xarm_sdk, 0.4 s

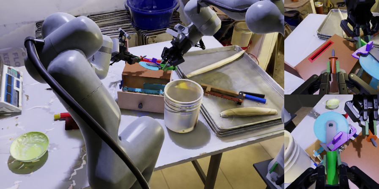R 592 -10 179, -29 80 -52, 95 31 -5, 25. L 670 93 192, 21 -84 -50, -97 -26 2, 14. Camera -482 407 966, 74 -22 -64, -29 -96 -1
right.set_servo_cartesian([592.1, -9.6, 178.5, -174.1, -58.7, 103.3])
right.set_gripper_position(242)
left.set_servo_cartesian([670.3, 92.9, 191.9, 177.6, -59.7, -73.0])
left.set_gripper_position(135)

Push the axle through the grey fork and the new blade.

right.set_servo_cartesian([528.0, 35.6, 190.2, -183.2, -47.5, 95.3])
right.set_gripper_position(4)
left.set_servo_cartesian([632.2, 97.1, 249.6, 142.1, -38.0, -25.3])
left.set_gripper_position(0)
